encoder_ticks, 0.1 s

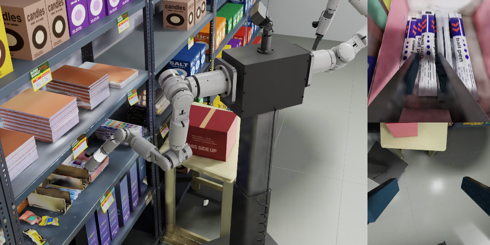R joints 46 22 11 -107 116 121 9, 260 -497 544, 28 2 -96, 61 -78 16, 94. L joints 74 91 -108 -79 27 59 -34, 409 699 35, 46 47 -75, 72 -70 1, 23. Torso joints 425. Base. Head 54 46. Camera -1430 1031 1348, 78 -37 -50, -42 -91 0
2573,2301,2168,826,3369,3427,2156,94,2888,3082,823,1146,2355,2715,1661,23,425,0,0,2048,2666,2568

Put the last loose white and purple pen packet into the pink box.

2573,2301,2168,826,3369,3427,2156,94,2888,3084,829,1115,2355,2743,1667,24,425,0,0,2048,2665,2568
